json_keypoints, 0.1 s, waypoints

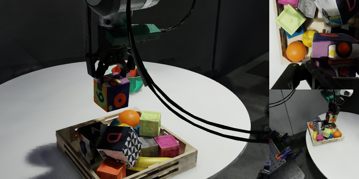R 626 -141 205, 3 1 -100, 49 87 3, 65. Camera 174 580 579, 43 -80 -41, -88 -47 0
{"arm": {"points": [621.6, -142.1, 325.3, 605.0, -177.8, 204.2, 646.4, -103.2, 206.6]}}

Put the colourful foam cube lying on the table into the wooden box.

{"arm": {"points": [645.2, -116.3, 318.4, 632.9, -136.6, 198.6, 656.0, -97.6, 198.3]}}
